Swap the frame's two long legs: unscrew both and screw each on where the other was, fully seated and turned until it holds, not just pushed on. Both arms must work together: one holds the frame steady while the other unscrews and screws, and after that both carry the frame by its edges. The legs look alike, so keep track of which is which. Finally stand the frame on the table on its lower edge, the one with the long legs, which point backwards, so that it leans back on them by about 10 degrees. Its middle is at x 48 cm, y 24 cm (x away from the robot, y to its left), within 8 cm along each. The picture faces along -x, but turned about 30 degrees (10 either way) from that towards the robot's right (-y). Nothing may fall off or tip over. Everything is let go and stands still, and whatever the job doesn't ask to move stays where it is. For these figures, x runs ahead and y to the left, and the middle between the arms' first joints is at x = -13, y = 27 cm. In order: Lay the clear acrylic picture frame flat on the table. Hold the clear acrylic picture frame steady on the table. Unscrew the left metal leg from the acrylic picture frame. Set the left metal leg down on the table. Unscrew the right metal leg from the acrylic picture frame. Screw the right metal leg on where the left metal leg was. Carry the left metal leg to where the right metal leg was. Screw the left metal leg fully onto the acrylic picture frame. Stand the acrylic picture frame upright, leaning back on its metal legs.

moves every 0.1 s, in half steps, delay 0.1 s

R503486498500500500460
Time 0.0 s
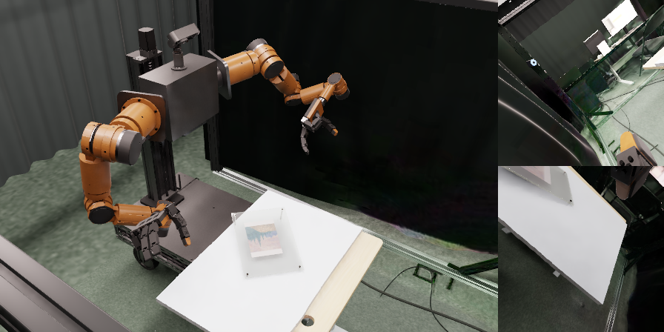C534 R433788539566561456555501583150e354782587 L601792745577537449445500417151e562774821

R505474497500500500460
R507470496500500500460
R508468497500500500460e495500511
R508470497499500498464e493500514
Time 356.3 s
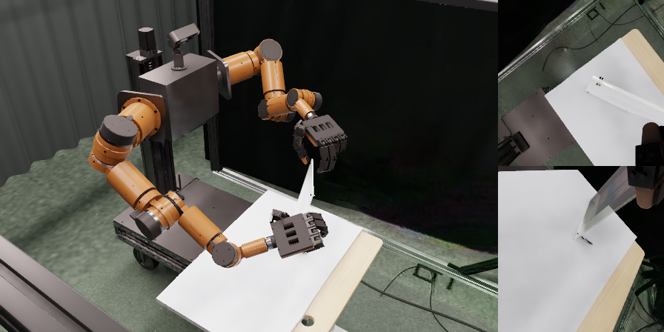C534 R555782559530570565409501541061e432752554 L564747614479598496587516453056e524745727

hold
hold
hold
hold
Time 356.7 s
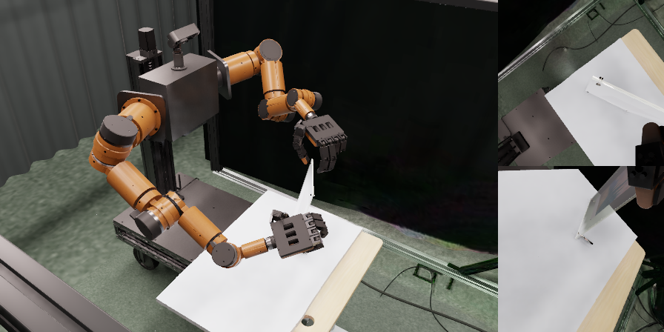C534 R555782559530571564409501541061e432752553 L564747614479598496587516453056e524745727

hold
hold
hold
hold
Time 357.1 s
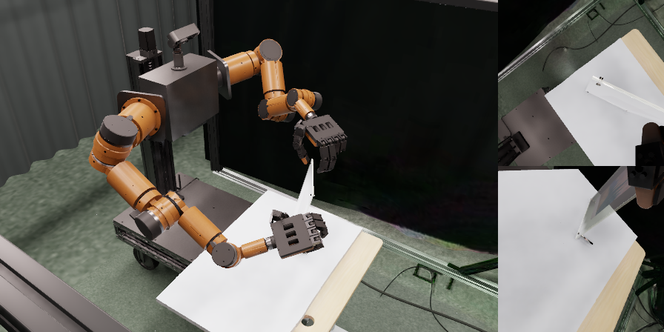C534 R555782559530571564409501541061e432752554 L564747614479598496587516453056e524745727

hold
hold
hold
hold
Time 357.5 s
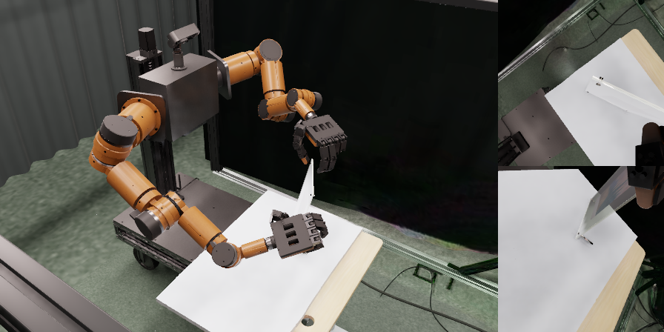C534 R555782559530571564409501541061e432752554 L564747614479598496587516453056e524745727

hold
hold
hold
hold
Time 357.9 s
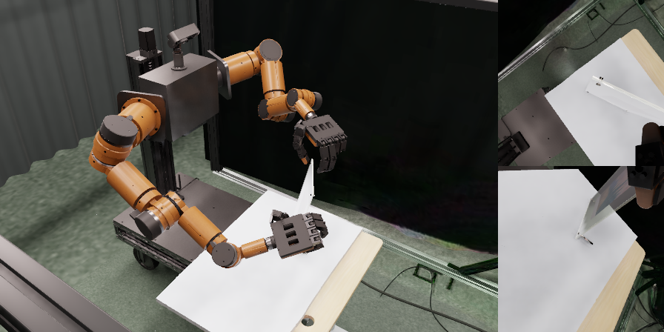C534 R555782559530571564409501541061e432752553 L564747614479598496587516453056e524745727

done
